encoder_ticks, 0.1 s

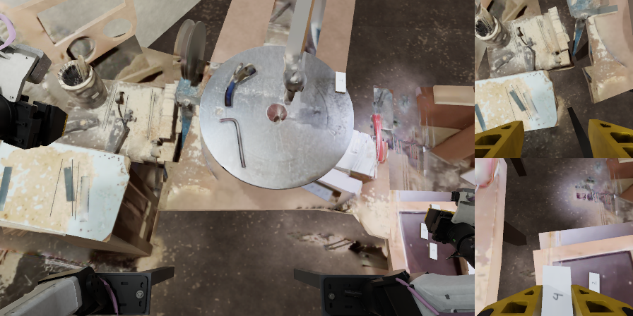R joints -68 113 27 15 -32 -55, 179 -494 -193, 59 -5 -81, -13 -99 -3, 20. L joints 13 79 85 -76 12 29, 288 310 135, 39 -13 -91, -31 -95 0, 48. Camera 81 7 627, 27 -1 -96, 1 -100 1
1272,3331,2350,2214,1686,1424,20,2194,2942,3014,1189,2189,2377,48

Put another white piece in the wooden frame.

1220,3448,2400,2276,1668,1380,0,2194,2942,3014,1189,2189,2377,48
